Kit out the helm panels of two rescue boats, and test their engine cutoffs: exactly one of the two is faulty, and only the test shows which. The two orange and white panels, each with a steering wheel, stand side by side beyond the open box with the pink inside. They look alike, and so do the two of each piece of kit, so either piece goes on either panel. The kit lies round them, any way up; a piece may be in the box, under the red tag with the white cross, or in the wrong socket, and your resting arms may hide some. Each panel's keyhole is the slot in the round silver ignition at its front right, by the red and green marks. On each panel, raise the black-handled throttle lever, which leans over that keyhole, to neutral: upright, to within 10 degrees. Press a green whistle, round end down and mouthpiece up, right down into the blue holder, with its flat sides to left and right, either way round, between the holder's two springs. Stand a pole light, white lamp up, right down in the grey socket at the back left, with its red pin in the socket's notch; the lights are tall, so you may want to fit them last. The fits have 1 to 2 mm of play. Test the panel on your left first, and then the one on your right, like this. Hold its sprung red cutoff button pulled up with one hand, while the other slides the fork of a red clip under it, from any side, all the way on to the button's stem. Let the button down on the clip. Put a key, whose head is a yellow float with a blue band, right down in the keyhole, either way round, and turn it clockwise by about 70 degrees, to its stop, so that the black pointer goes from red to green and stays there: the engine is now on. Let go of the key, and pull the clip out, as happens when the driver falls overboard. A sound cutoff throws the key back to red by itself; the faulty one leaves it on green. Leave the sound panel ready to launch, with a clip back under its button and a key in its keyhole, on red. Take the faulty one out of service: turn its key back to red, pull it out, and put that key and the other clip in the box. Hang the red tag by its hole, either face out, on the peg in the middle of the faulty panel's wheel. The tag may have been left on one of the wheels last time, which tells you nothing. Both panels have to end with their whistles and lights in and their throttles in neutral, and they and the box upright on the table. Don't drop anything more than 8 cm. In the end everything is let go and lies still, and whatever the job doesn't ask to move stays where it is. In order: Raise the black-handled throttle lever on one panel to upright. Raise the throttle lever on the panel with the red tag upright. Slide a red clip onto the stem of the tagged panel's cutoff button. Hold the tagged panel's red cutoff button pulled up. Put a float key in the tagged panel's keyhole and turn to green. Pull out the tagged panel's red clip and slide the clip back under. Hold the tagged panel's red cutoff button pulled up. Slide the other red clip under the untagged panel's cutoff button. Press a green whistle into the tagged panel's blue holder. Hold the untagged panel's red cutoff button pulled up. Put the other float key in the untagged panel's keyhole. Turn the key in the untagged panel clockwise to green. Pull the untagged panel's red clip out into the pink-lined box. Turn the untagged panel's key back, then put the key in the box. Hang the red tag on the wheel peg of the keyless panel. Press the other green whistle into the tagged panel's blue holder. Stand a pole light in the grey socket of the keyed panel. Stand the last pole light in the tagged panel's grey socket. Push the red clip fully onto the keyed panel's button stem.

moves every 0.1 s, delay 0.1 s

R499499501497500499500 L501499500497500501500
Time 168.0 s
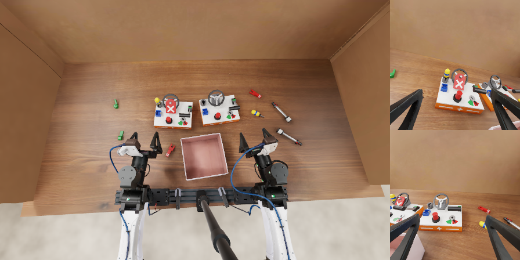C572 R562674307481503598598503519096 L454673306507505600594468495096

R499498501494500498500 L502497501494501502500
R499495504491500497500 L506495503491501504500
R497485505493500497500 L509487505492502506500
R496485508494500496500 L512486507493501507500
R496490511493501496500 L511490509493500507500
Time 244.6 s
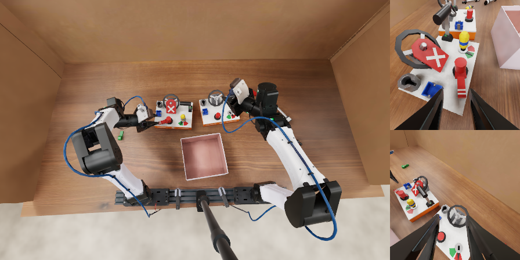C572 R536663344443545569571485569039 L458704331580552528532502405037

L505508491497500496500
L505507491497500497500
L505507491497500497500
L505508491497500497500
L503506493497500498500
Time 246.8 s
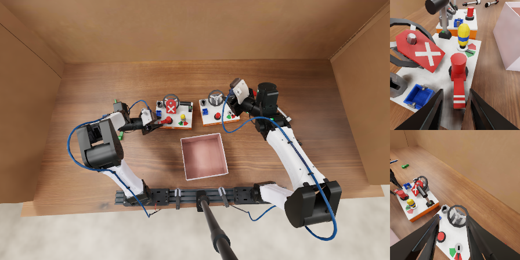C572 R536663344443545569571485569039 L462711331583548530533501406037

L506499499
L504499500499501500462
L502499500500500500462
L500499501500500500486
L500499501500500500488
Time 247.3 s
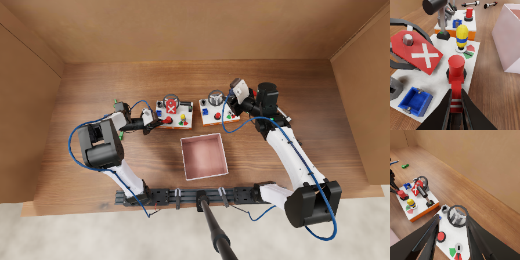C572 R536663344443545569571485569039 L463711330583548528533499405013

L500499501500500500488
L500499501500500500488
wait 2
L491497503502500501490
L482495506503499502490
L478495504504499502490
L475496502504499501490
L476496500505500501490
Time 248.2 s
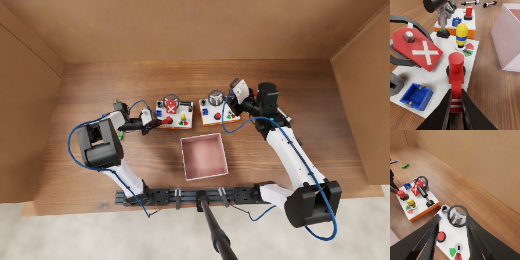C572 R536663344443545569571485569039 L461711329583549527533497406013

L478495501506500501490
L482495502506501501490
L481491501505500500490
L480489499505501500490
L483491501505500501490
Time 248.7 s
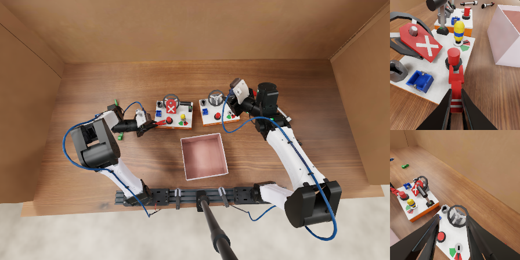C572 R536663344443545569571485569039 L456709326584548526533495406013

L487495505507501502490
L491497504505501502490
L492497504504500501490
L492498504504500501490
L492499504503499501490
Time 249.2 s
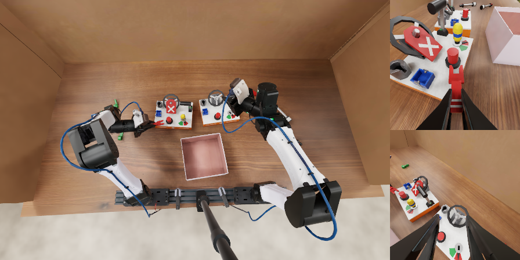C572 R536663344443545569571485569039 L454708326584548527532497405013

L493499504
L496500502
L498500501
hold
hold
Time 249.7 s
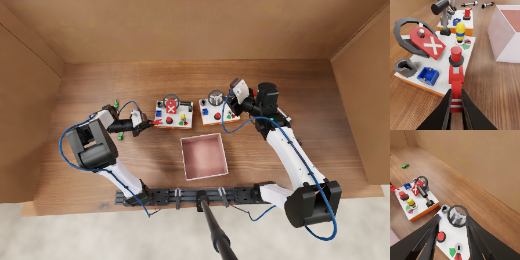C572 R536663344443545569571485569039 L452707327583548528532500405013

hold
R488501496499501501500 L499499503500504501490
R476501492498502501500 L499497505500507501490
R466508489497503501500 L498499507502509502490
R462514487497504502500 L500502505502509503490
R465519487497506501500 L501504503502509504490
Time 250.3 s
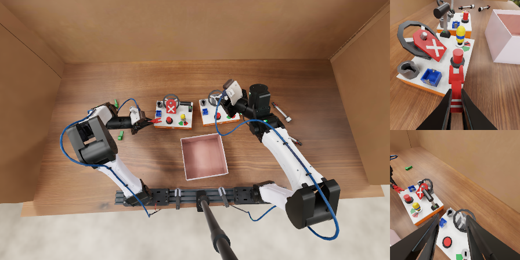C572 R527663342442545568570486570039 L451706329585547524528497404013

R478517491496507501500 L501504501502507504490
R479520493496507500500 L502504499502506503490
R475523493496507500500 L504504498501504503490
R467530490495506500500 L504504498500503503490
R478529493495505499500 L504503498500503502490
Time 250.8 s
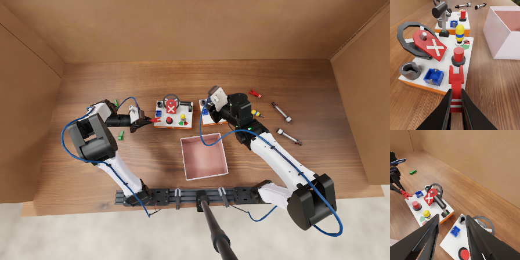C572 R514667338442543569572488568039 L450706330586547521524499403013

R480530494495506499500 L504503498500503502490
R476530494496506499500 L504503498500502502490
R467534490495505499500 L502502499
R478531492495505498500 L501501499
R480530493496506498500
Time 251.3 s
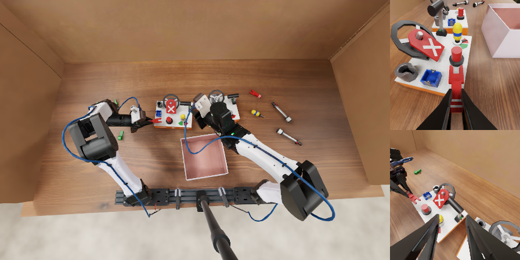C572 R501675334443544569573490567039 L451707329585549518521500402013

R476529494497506499500
R469534491496505499500
R478529493496505498500
R478524496498506499500
R473520499499506501500
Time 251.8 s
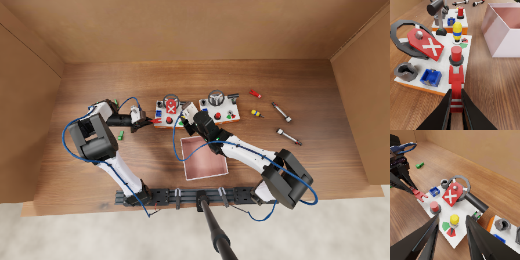C572 R490686331445547569575492565039 L451707329585549518521500402013

R469522498499505501500
R470521500499505501500
R474516502500505502500
R477513503500505502500
R480511502500504501500
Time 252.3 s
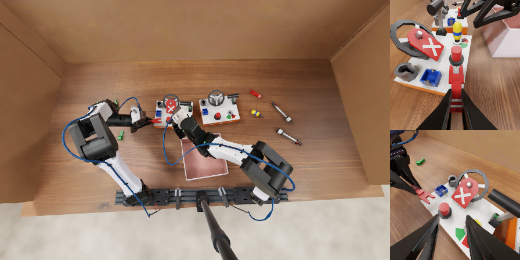C572 R479695329447549569577493563039 L451707329585549518521499402013

R485506502500504501500
R487505503501503501500
R488505504501503501500
R488507504501503501500
R489507503
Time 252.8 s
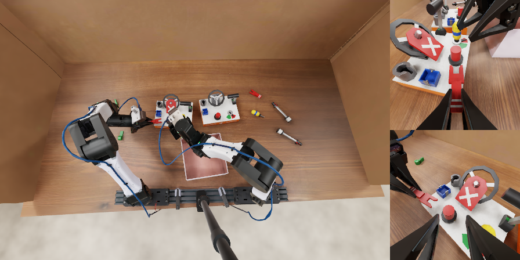C572 R476699330448549570578494562039 L451707329585549518521499402013

R489506503
R489506503
R489505502500502501500
R491503501
R492501500
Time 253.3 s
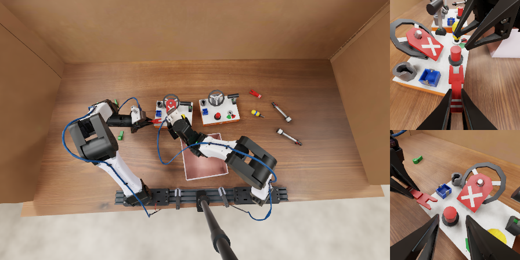C572 R474701331449549570579495561039 L451707329585549518521499402013

R494500500
R494501500
R494501500
R494501500
R496502499
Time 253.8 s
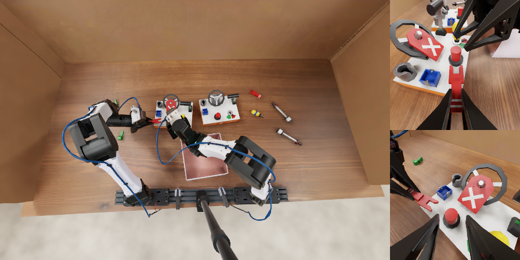C572 R473701331449549571579495561039 L451707329585549518521499402013

R498501500
hold
hold
hold
hold
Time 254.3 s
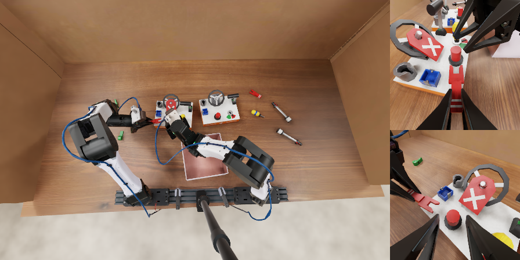C572 R472701331450548572580495560039 L451707329585549518521499402013

hold
R499506503
R498510507500501500500
R497513509
R497511510
R498507509
R499504509
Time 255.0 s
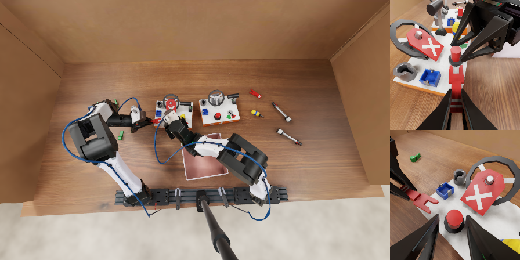C572 R470706333450549571580495560039 L451707329585549518521499402013

R501501508
R502499506
R503498505
R503498505
R503498505
R503498506
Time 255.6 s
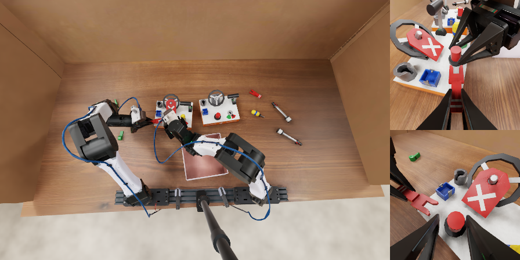C572 R470707333450549571580495560039 L451707329585549518521499402013

R502499504500500501460
R502499503500500500460
R500500501500499501478
R500500501500499501478
R500500501500499501478
L504501501
L508502502500501499490
